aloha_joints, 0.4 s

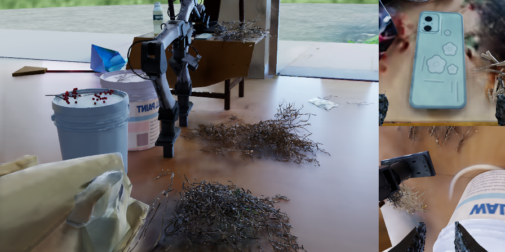R joints 74 61 79 -86 -10 91, 22 -28 351, -7 40 -91, -28 -89 -36, 28. L joints 84 83 117 -77 7 2, 52 552 501, 20 71 -67, 97 -22 5, 94. Camera 388 -2210 820, -14 94 -32, 99 14 -1
[1.472, 1.440, 2.045, -1.347, 0.130, 0.043, 0.99, 1.292, 1.057, 1.371, -1.502, -0.176, 1.589, 0.30]

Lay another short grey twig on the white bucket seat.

[1.472, 1.440, 2.045, -1.347, 0.130, 0.043, 1.00, 1.179, 1.054, 1.389, -1.569, -0.242, 1.524, 0.30]
